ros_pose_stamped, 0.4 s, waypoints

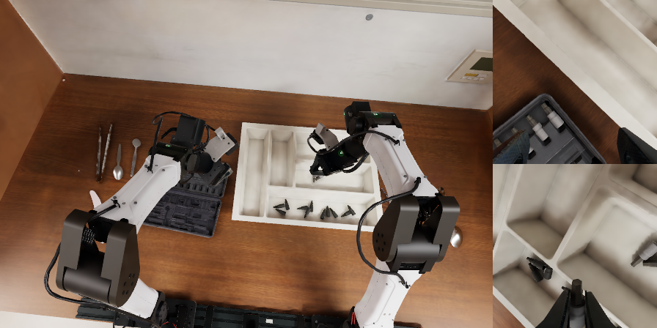R 403 -140 112, -8 44 -90, 48 -77 -42, 11. L 389 125 111, 33 -43 -84, -70 -71 9, 58. Camera 58 35 845, 43 3 -90, 10 -99 2
right_pose: {position: {x: 0.4027, y: -0.1401, z: 0.1117}, orientation: {x: -0.941, y: -0.250, z: -0.020, w: 0.228}}
right_gripper: {position: 0.0111}
left_pose: {position: {x: 0.3890, y: 0.1247, z: 0.1110}, orientation: {x: 0.891, y: -0.353, z: 0.243, w: 0.147}}
left_gripper: {position: 0.0578}

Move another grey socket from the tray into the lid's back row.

right_pose: {position: {x: 0.3831, y: -0.0533, z: 0.1370}, orientation: {x: -0.904, y: -0.169, z: 0.000, w: 0.393}}
right_gripper: {position: 0.0047}
left_pose: {position: {x: 0.3732, y: 0.0779, z: 0.1401}, orientation: {x: 0.778, y: -0.486, z: 0.337, w: 0.213}}
